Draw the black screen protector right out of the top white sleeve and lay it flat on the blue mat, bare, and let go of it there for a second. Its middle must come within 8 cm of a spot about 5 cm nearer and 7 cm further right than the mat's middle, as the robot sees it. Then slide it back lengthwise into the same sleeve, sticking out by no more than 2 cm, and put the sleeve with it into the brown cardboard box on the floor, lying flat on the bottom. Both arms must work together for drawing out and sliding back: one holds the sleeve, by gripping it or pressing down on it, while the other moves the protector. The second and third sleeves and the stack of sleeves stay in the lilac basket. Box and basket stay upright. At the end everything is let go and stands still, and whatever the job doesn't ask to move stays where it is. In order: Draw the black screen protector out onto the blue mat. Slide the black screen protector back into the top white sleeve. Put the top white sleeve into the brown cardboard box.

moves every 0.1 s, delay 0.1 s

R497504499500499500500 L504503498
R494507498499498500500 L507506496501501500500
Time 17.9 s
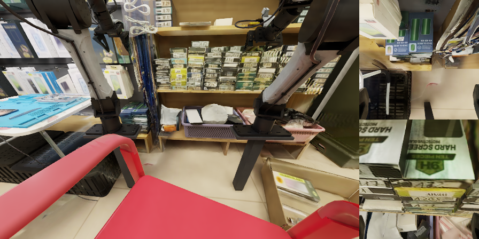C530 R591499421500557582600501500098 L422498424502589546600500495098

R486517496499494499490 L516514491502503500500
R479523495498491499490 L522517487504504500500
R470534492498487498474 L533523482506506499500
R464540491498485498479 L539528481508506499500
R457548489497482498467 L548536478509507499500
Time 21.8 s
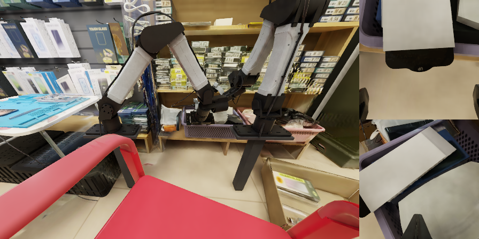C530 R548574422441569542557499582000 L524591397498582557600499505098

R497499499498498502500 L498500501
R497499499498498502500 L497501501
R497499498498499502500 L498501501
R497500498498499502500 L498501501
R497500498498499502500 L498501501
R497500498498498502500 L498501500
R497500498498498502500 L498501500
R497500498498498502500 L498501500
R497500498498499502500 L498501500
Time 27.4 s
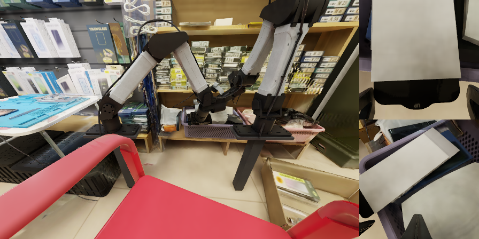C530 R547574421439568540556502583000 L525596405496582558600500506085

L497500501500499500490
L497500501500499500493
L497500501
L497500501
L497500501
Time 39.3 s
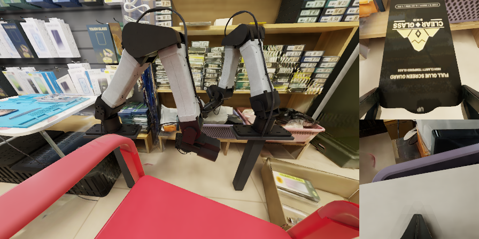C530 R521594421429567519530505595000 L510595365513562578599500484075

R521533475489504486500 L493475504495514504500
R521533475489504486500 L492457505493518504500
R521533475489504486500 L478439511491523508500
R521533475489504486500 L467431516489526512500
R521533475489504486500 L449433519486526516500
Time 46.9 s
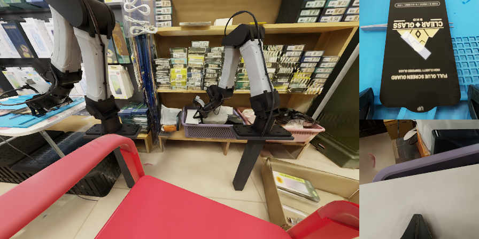C530 R521594421429567519530505595000 L347557373422562507510501600088

R521533475489504486500 L497496502501501503500
R521533475489504486500 L497496502501501503500
R521533475489504486500 L498497502501501502509
R521533475489504486500 L499498502501501502509
R521533475489504486500 L500499501501501501505
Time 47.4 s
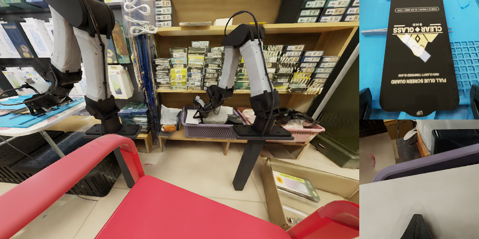C530 R521594421429567519530505595000 L346556374420560507510500600097

R521533475489504486500
R521533475489504486500
R521533475489504486500
R521533475489504486500 L495498502
R521533475489504486500 L490497502
R521533475489504486500 L479496503
R521533475489504486500 L471493505
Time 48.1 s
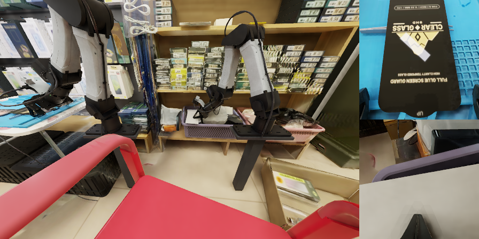C530 R521594421429567519530505595000 L345557374421561508510500600097

R521533475489504486500 L474492505
R521533475489504486500 L476490505500501504500
R521533475489504486500 L478489505500501504500
R521533475489504486500 L477490504500501504500
R521533475489504486500 L479490504501501504500
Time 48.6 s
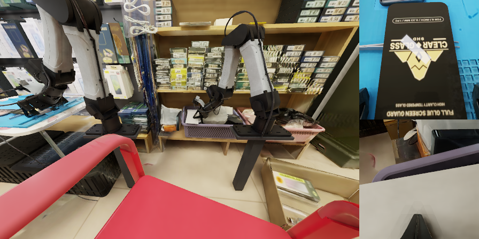C530 R521594421429567519530505595000 L338558374422562507509501600097

R521533475489504486500 L481490503501501503500
R521533475489504486500 L483490504501501503500
R521533475489504486500 L483490504501501503500
R521533475489504486500 L484492504500501503500
R521533475489504486500 L485492503500501503500
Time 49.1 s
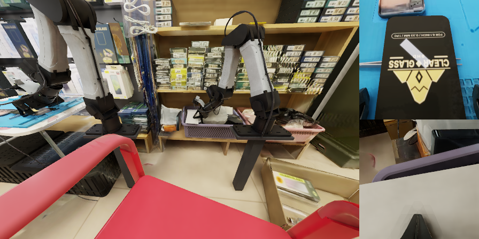C530 R521594421429567519530505595000 L334557375421561507509500600097

R521533475489504486500 L488492503500501503500
R521533475489504486500 L490490503500501503500
R521533475489504486500 L491490503500501503500
R521533475489504486500 L491491502501501503500
R521533475489504486500 L492492502
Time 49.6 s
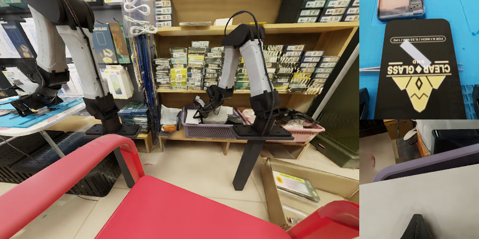C530 R521594421429567519530505595000 L332557375421561507509500600097

R521533475489504486500 L492492502
R521533475489504486500 L493492503
R521533475489504486500 L493492503
R521533475489504486500 L493492503
R521533475489504486500 L493492503
R521533475489504486500 L493492503
R521533475489504486500 L494493502
R521533475489504486500 L496496502
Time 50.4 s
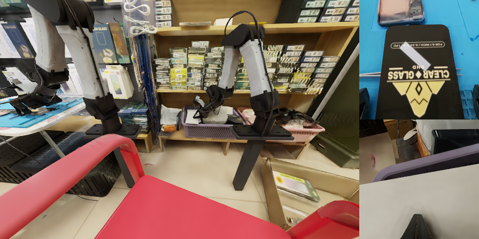C530 R521594421429567519530505595000 L331556375420560508510500600097

R521533475489504486500 L498499501
R521533475489504486500
R521533475489504486500
R521533475489504486500
R521533475489504486500
R521533475489504486500
R521533475489504486500
R521533475489504486500
R521533475489504486500
R521533475489504485500 L502504499499500499500
R521533475489504486500 L504508498
R521533475489504486500 L505512497499500498500
R521533475489504486500 L507515496499500497500
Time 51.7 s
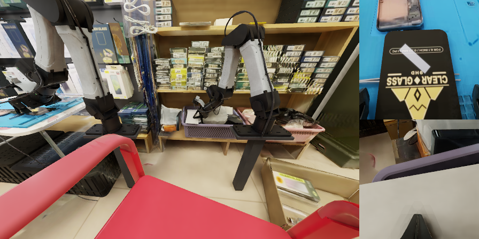C530 R521594421429567519530505595000 L330556376420559508510500599097

R521533475489504486500 L508514496499500496494
R521533475489504486500 L509513496499499496494
R521533475489504486500 L508511496499499497500
R521533475489504486500 L509511496499499497500
R521533475489504486500 L509511497499500497500
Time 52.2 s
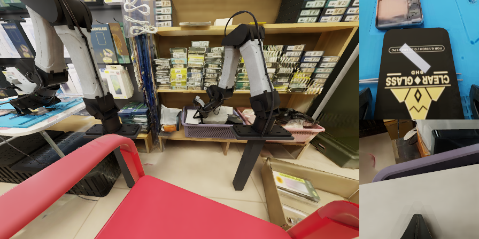C530 R521594421429567519530505595000 L330557375420559509511500599092

R521533475489504486500 L509510497500500497500
R521533475489504486500 L508510497
R521533475489504486500 L508510497
R521533475489504486500 L508510497
R521533475489504486500 L508510496499499497500
R521533475489504486500 L508510497499499497500
R521533475489504486500 L508510497499499497493
R521533475489504486500 L508510497499499497493
R521533475489504486500 L508510497499500497486
R521533475489504486500 L508510497499500497487
R521533475489504486500 L508510497499500497492
R521533475489504486500 L508510497499499497500
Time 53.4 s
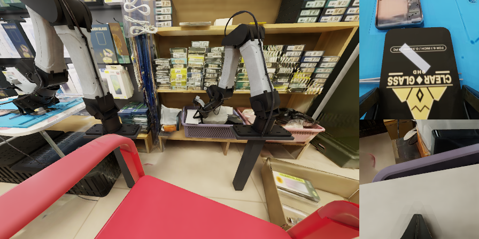C530 R521594421429567519530505595000 L330557375420559509511500599076

R521533475489504486500 L508510497499499497500
R521533475489504486500 L508510497500499497500
R521533475489504486500 L508510497500500497493
R521533475489504486500 L508510497499500497493
R521533475489504486500 L507502497500499498493
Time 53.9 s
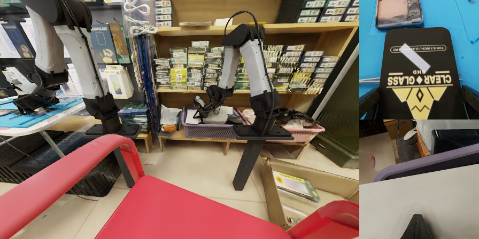C530 R521594421429567519530505595000 L330557375420559509511500599075

R521533475489504486500 L506494497500499499490
R521533475489504486500 L511477497
R521533475489504486500 L516459497
R521533475489504486500 L515456498
R521533475489504486500 L513465499
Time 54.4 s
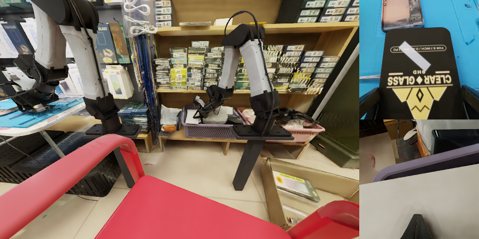C530 R521594421429567519530505595000 L332550375419558509511500599075

R521533475489504486500 L512489499499499497490
R521533475489504486500 L511505498499499494490
R521533475489504486500 L508505498499499496490
R521533475489504486500 L506501498
R521533475489504486500 L504499499
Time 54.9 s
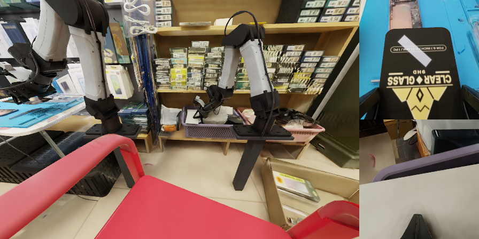C530 R521594421429567519530505595000 L334544374419558509511500599075

R521533475489504486500 L504499499
R521533475489504486500 L504498500
R521533475489504486500 L504499500
R521533475489504486500 L504498500
R521533475489504486500 L504498500
R521533475489504486500 L504498500
R521533475489504486500 L504498500
R521533475489504486500 L504498500
R521533475489504486500 L504498500
R521533475489504486500 L504498499
R521533475489504486500 L504498499
R521533475489504486500 L503498499
R521533475489504486500 L503497499
R521533475489504486500 L503497499
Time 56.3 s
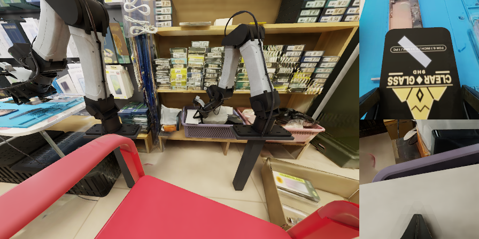C530 R521594421429567519530505595000 L334544374420559509511500599075

R521533475489504486500 L503497499
R521533475489504486500 L503497499
R521533475489504486500 L502497499
R521533475489504486500 L502497499
R521533475489504486500 L502497499
R521533475489504486500 L503497499
R521533475489504486500 L513501502499502496490
R521533475489504486500 L524506504498505492490
R521533475489504486500 L544507510496512487490
R521533475489504486500 L561508514496517483490
R521534475489504486500 L581505519494523480490
R521533475489504486500 L594504522493527478490
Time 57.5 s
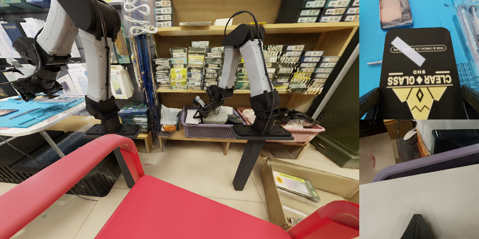C530 R521594421429567519530505595000 L348540378426565517523501597075

R521533475489504486500 L598502522491530478490
R521533475489504486500 L597499519490531478490
R521533475489504486500 L589495517488531479490
R521533475489504486500 L583491516487531481490
R521533475489504486500 L578494514485531482490
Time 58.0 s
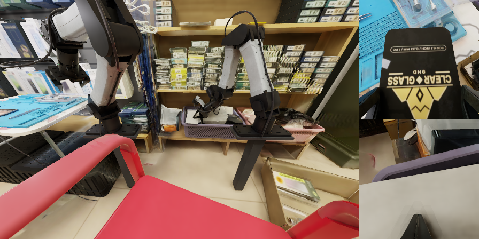C530 R521594421429567519530505595000 L377534388446577535557502582075

R521533475489504486500 L575496511484530483490
R521533475489504486500 L571498508484531485490
R521533475489504486500 L567498506485531488490
R521533475489504486500 L563501504486530491490
R521533475489504486500 L562502503487531493490
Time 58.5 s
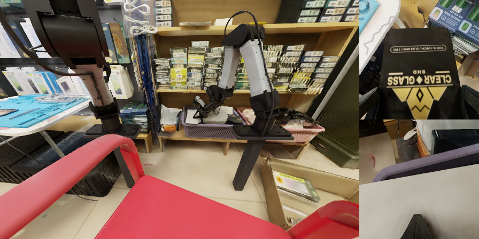C530 R521594421429567519530505595000 L405529398477588542589502546075

R521533475489504486500 L560502500489530495490
R521533475489504486500 L558502500491529497490
R521533475489504486500 L561504498495526498490
R521533475489504486500 L563504498498523498490
R521533475489504486500 L570507495504518497490
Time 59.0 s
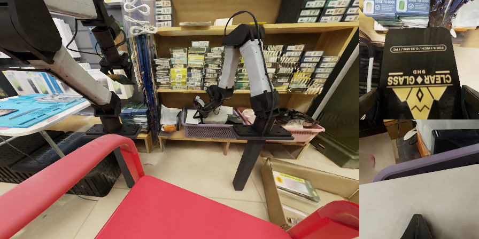C530 R521594421429567519530505595000 L432529401502592539600499497075

R521533475489504486500 L574511495508512496490
R521533475489504486500 L579519491512503493490
R521533475489504486500 L580524490515494490490
R521533475489504486500 L579531487516485487490
R521533475489504486500 L578537486516479486490
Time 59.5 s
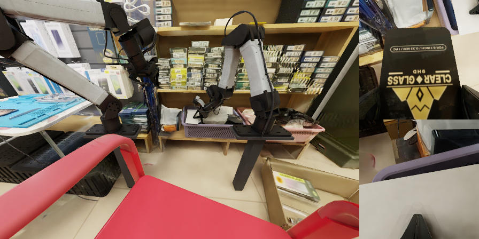C530 R521594421429567519530505595000 L467536392520588544594496466075

R521533475489504486500 L574542483517476487490
R521533475489504486500 L573544481518476487490
R521533475489504485500 L565545485518479488490
R521533475489504486500 L561543489517483489490
R521533475489504486500 L555539497516488488490
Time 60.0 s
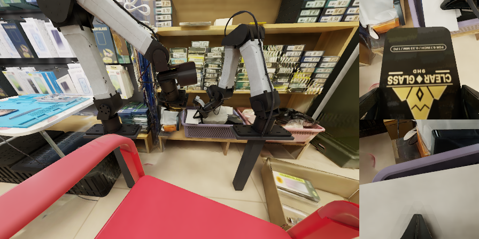C530 R521594421429567519530505595000 L497560379515580558597499476075

R521533475489504486500 L549540501515492489490
R521533475489504486500 L533542507514495493490
R521533475489504486500 L523544511513497496490
R521533475489504486500 L512538513511498499490
R521533475489504486500 L506533512510498501490
